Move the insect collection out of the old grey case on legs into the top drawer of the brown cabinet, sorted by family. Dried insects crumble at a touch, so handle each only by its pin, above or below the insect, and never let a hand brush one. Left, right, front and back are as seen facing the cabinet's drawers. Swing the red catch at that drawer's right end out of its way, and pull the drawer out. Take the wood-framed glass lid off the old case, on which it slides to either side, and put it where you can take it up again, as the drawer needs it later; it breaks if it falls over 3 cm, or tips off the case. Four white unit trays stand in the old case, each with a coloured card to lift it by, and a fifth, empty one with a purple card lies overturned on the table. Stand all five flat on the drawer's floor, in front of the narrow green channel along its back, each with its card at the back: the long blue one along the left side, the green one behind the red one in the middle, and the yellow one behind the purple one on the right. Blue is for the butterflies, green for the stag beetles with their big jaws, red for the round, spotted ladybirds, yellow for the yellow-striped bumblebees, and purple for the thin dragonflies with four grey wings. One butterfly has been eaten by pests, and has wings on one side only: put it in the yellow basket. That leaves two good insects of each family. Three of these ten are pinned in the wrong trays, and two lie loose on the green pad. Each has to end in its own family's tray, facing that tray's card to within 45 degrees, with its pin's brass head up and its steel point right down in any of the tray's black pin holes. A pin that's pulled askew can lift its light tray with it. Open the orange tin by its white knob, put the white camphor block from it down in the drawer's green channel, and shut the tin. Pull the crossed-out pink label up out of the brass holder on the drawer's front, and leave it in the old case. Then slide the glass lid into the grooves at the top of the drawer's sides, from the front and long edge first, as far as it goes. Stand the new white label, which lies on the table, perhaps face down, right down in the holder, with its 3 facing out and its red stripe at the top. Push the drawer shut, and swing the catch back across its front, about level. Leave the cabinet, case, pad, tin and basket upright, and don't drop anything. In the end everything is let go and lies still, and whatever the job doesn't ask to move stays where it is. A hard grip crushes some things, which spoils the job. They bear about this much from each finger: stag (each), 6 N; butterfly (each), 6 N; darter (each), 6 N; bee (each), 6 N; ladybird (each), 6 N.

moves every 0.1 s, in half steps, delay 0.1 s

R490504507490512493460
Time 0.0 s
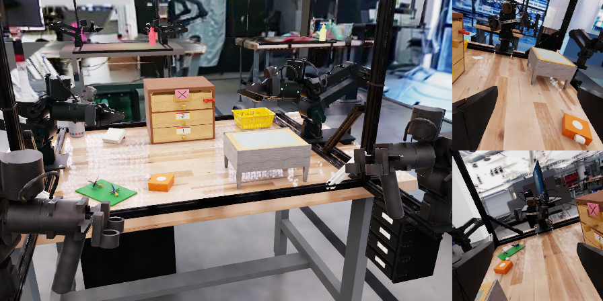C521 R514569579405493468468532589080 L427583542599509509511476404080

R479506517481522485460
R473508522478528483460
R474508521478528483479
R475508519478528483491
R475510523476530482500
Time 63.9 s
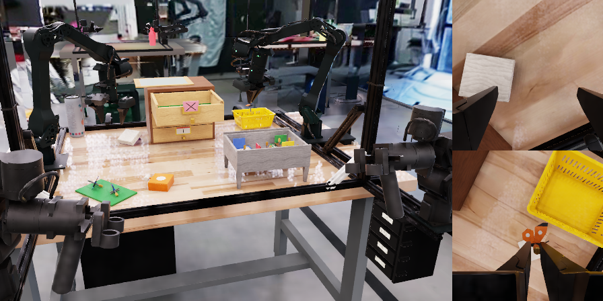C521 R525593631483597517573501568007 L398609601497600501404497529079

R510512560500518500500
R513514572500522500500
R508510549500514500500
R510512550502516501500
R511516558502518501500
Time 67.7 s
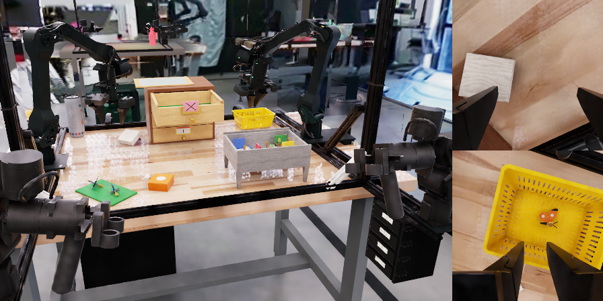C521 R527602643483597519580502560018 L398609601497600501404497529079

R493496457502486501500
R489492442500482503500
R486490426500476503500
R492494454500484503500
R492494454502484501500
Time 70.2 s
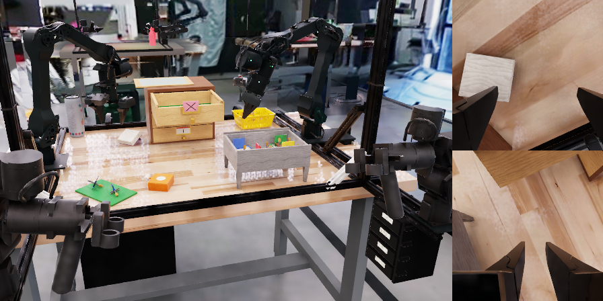C521 R515591572463593500511504599018 L398609601497600501404497529079

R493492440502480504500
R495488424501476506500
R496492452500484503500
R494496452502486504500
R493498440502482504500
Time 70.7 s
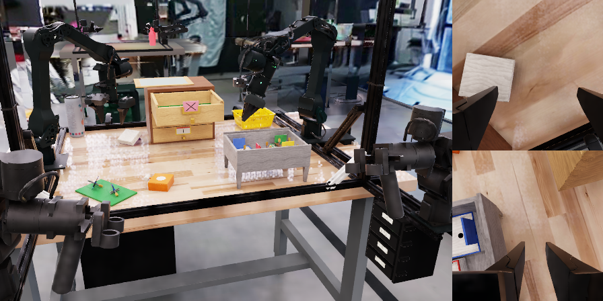C521 R513590559461592496498503600018 L398609601497600501404497529079

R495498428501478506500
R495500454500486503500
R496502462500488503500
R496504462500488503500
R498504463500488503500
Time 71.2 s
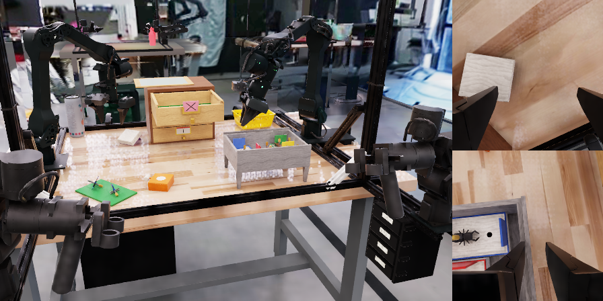C521 R512590546459591491484502599018 L398609601497600501404497529079

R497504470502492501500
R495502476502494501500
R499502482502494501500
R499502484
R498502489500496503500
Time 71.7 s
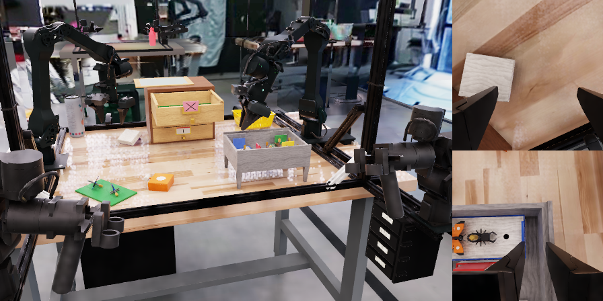C521 R512591540459590490478501598018 L398609601497600501404497529079

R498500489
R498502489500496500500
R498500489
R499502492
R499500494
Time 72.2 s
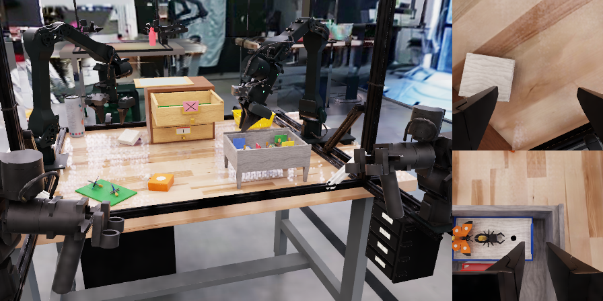C521 R511591537458590488475501597018 L398609601497600501404497529079

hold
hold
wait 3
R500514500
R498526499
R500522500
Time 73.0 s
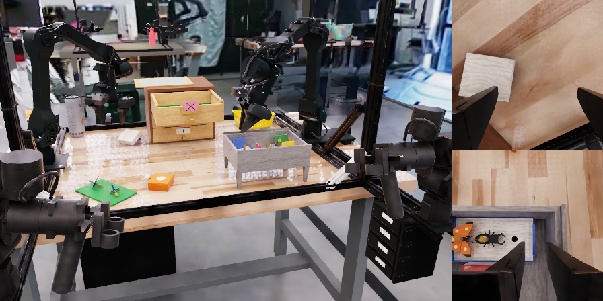C521 R511593537458590488475501597018 L398609601497600501404497529079

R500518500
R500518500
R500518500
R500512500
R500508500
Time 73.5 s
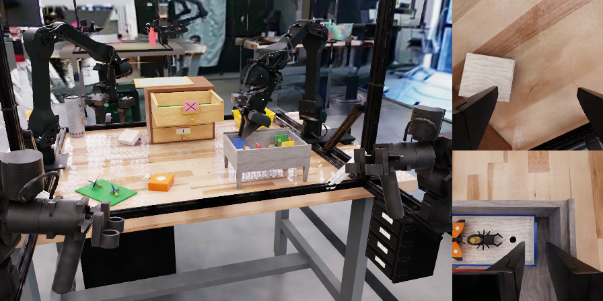C521 R511597537458590488475501597018 L398609601497600501404497529079

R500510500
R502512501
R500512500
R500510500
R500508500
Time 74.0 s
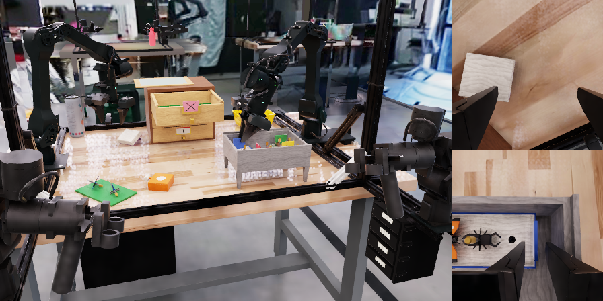C521 R511600537458590488475501597018 L398609601497600501404497529079

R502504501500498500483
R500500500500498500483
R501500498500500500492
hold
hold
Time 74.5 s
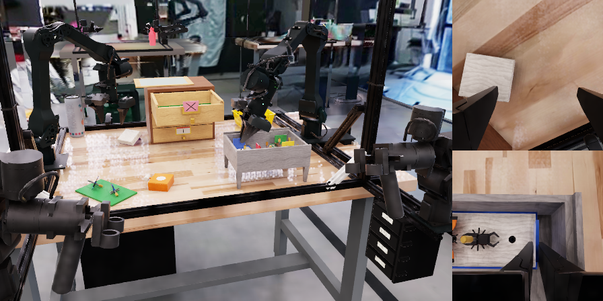C521 R511600537458590488474501597003 L398609601497600501404497529079

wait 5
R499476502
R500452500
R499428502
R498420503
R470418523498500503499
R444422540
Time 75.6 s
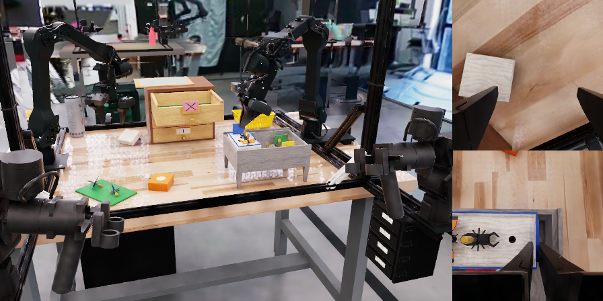C521 R510587537458590488475501597003 L398609601497600501404497529079

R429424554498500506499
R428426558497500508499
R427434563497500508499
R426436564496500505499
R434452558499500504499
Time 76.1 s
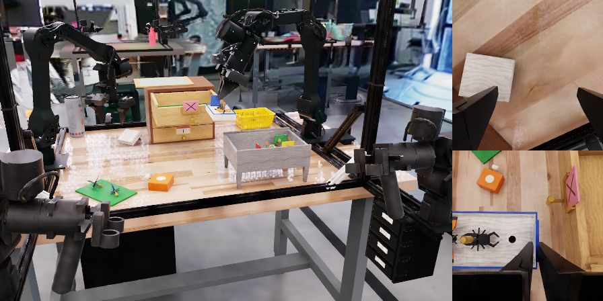C521 R490567553454588486475502597003 L398609601497600501404497529079

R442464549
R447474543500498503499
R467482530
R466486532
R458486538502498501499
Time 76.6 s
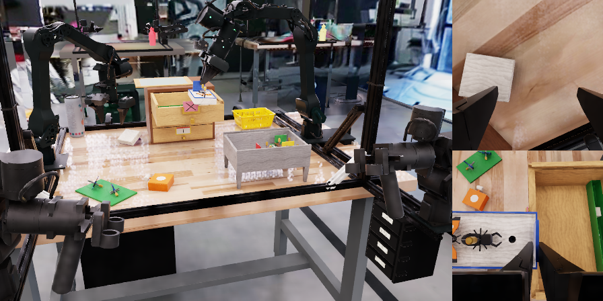C521 R479562563452587486475502597003 L398609601497600501404497529079

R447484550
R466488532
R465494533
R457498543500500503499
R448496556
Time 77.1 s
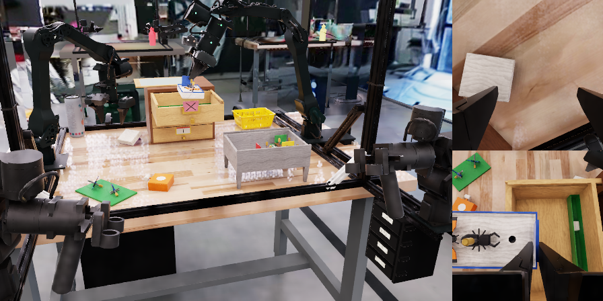C521 R469560573452587486474501597003 L398609601497600501404497529079

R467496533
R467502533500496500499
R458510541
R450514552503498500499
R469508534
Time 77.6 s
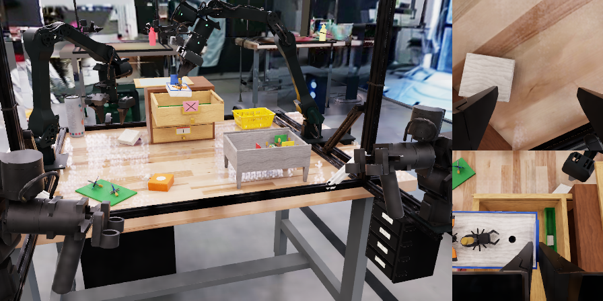C521 R459561584452587486473500596003 L398609601497600501404497529079

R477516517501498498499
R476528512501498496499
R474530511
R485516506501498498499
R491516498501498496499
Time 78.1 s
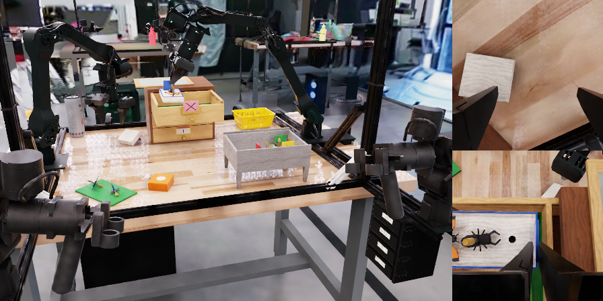C521 R452567589454588487472500596003 L398609601497600501404497529079

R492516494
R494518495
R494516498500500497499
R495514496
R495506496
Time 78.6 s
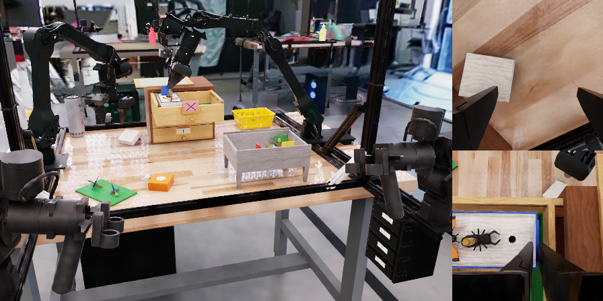C521 R450572589457589487471500596003 L398609601497600501404497529079

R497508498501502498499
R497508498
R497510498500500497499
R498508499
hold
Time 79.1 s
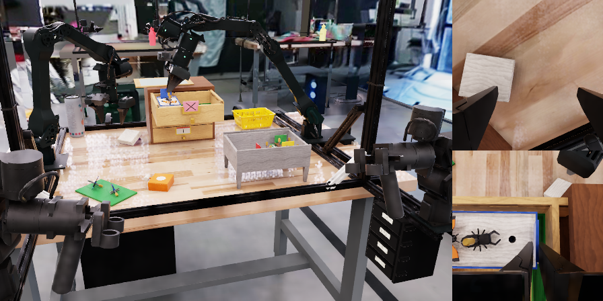C521 R450574588458590488472500596003 L398609601497600501404497529079

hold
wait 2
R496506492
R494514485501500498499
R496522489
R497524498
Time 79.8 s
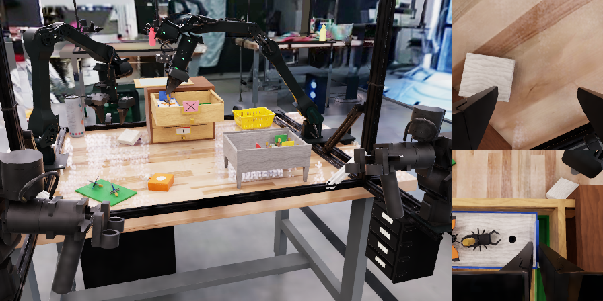C521 R449576586459590487471500596003 L398609601497600501404497529079

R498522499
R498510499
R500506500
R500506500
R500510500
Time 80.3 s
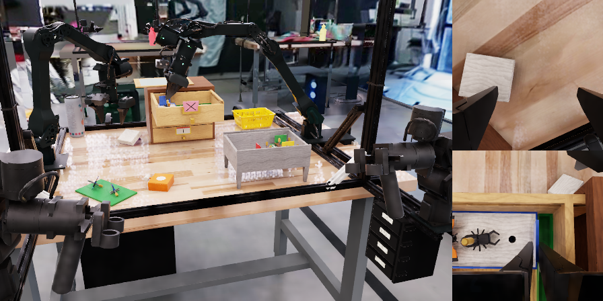C521 R449580586459590488472500596003 L398609601497600501404497529079

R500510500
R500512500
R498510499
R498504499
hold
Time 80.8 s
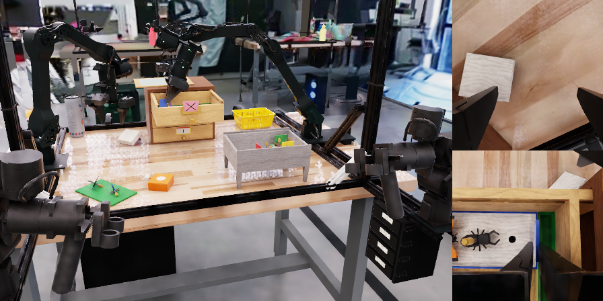C521 R448582586459590488472500596003 L398609601497600501404497529079

hold
hold
R500500500500500500515 L513502492511504496500
R501500498500500500515 L528502486524508491500
R500500500500500500512 L536502479528510489500
L533502480528510489500
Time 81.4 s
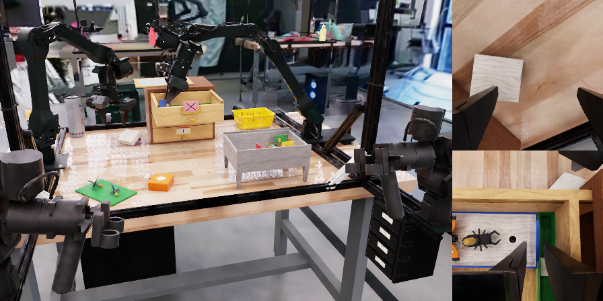C521 R448582586459590488472500596015 L401609599502599511405498532079

R507476498 L534504478528510489500
R515448494 L536504479530510487500
R532450474500502500500 L531502483526508489500
R546470460501502498500 L525502487522506491500
R552484449501502496500 L522502487518506493500
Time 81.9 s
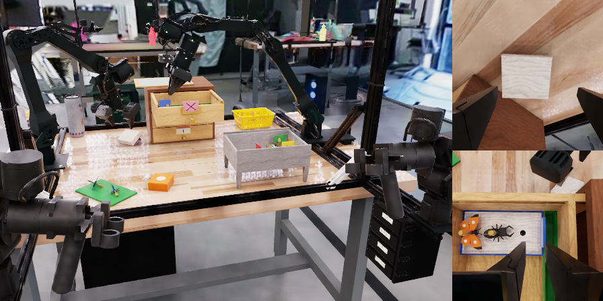C521 R453574583459590488472500596016 L409610594513593533408499540079

R532490471 L514500491511504496500
R533490473501502498500 L505500496
R545492464500504497500
R556488450
R535494471
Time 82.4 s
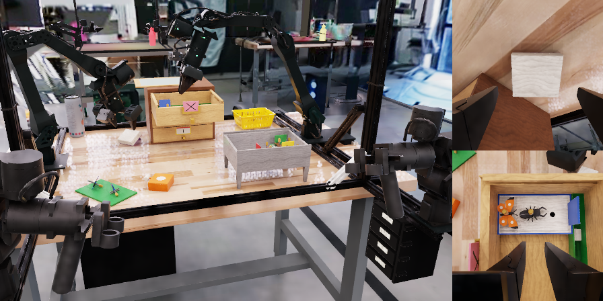C521 R463571572461591489474501597016 L412611593516591539409499542079

R536498472501502498500
R547498465
R559498452500502497500
R536498472
R535504474
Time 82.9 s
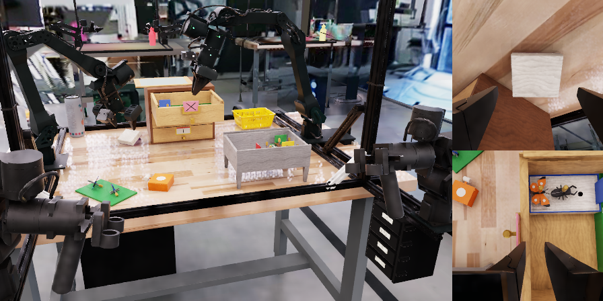C521 R474570563462592489475501597016 L412611593516591539409499542079

R548506466501502498500
R560508455
R535504474
R538508476500502497500
R549514469
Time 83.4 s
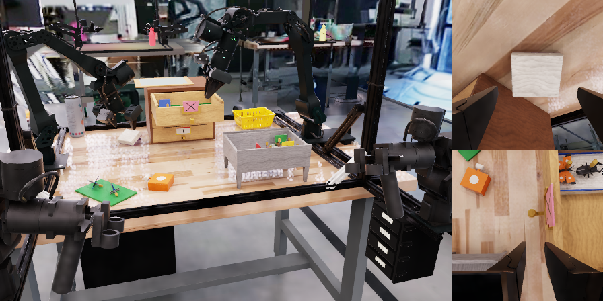C521 R485571555463592491476500597016 L412611593516591539409499542079

R562518459
R538510476
R539512479501502498500
R551516473
R563522463
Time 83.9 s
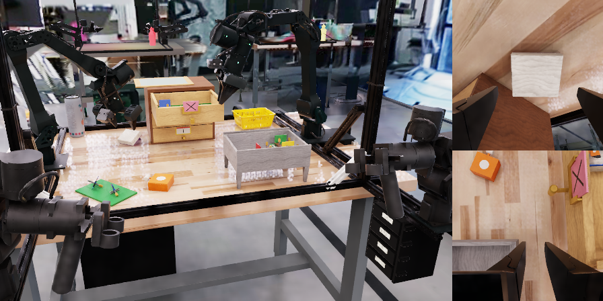C521 R497574548464593491477500597016 L412611593516591539409499542079

R539510479
R539512482
R550518478501500498500
R564524468
R539514482
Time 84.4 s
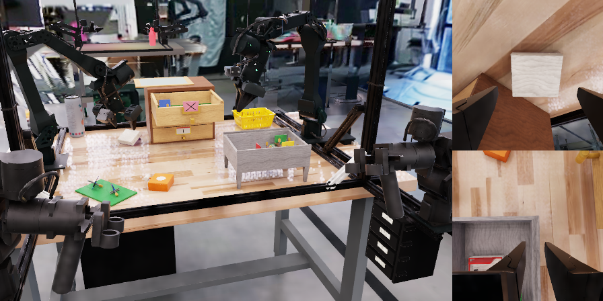C521 R510578541464593492477500597016 L412611593516591539409499542080

R541516483
R551520479
R568526474500498500500
R541516486
R540516487
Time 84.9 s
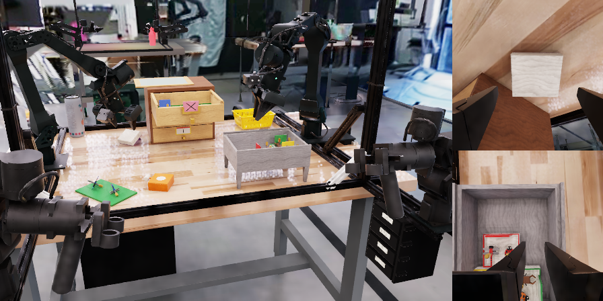C521 R523583536464593492477500597016 L412611593516591539409499542080

R551522483498498499500
R561526479
R541518486
R533514490
R530514490
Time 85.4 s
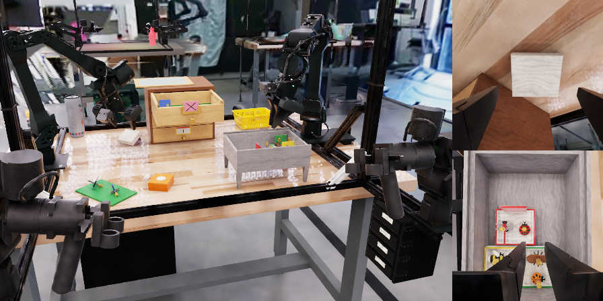C521 R534587532465593491475500597016 L412611593516591539409499542080

R530514490
R525512494
R519510495499498502500
R516508495
R512506497
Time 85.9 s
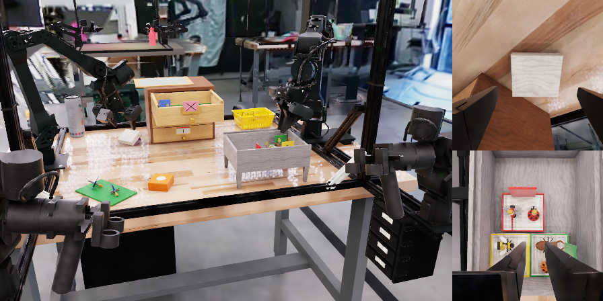C521 R540590530464593490475501597016 L412611593516591539409499542080

R510504497
R508504499
R510504497
R510506497
R507504498
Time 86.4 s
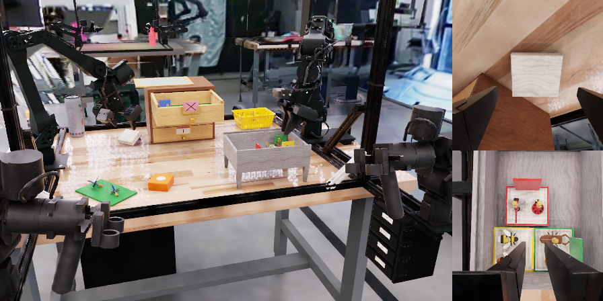C521 R543591529464593490475501597016 L412611593516591539409499542080

R503502500
hold
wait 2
R499514502
R500526500500498500500
R500522500
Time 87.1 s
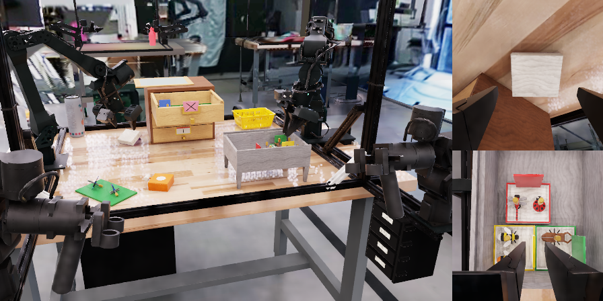C521 R543593529464593490475501597016 L412611593516591539409499542080

R500516500
R500518500
R500518500
R500512500
R501508498
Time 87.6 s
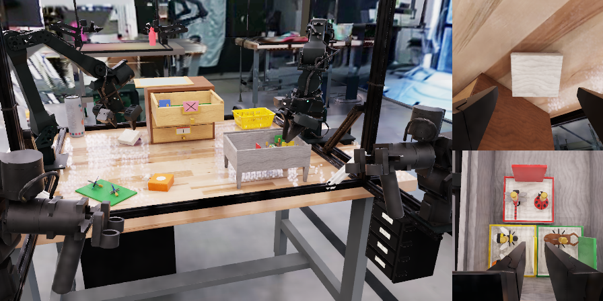C521 R543597529464593489474501597016 L412611593516591539409499542080

R503510500
R500512500
R500512500
R500510500
R503508500
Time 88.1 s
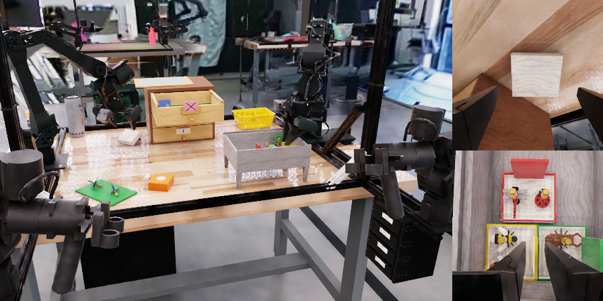C521 R543600529464593489474501597016 L412611593516591539409499542080

R500504500501500498484
R502502501501500498484
R501500498500500500493
hold
hold
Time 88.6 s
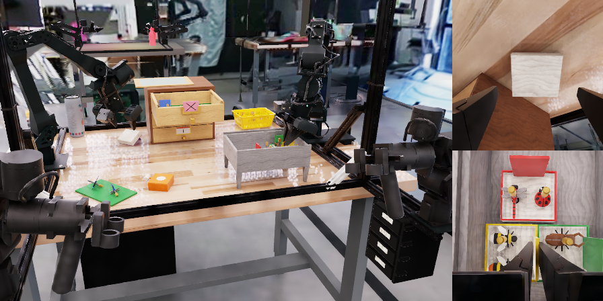C521 R543600529464593490474501597003 L412611593516591539409499542080

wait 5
R499476502
R500454503
R499432502
R498424506
R465428523
R438440546501500498499
